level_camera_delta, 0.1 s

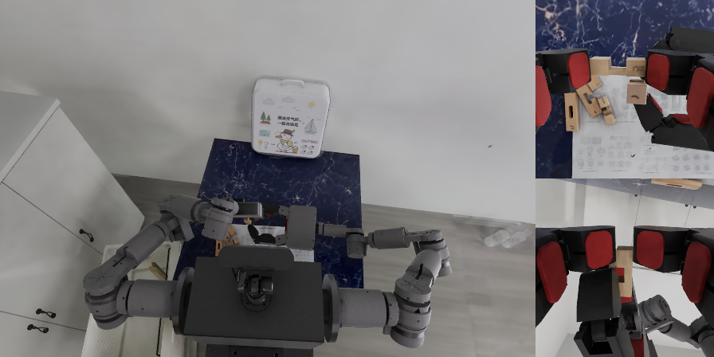R -76 1210 542, -98 13 14, -12 16 -98, 2. L -92 1172 564, 6 92 38, 100 -4 -7, 43. Camera 1333, 1 84 54, 100 -1 0

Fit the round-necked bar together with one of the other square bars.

R500500500500500500498 L500499500500500500490
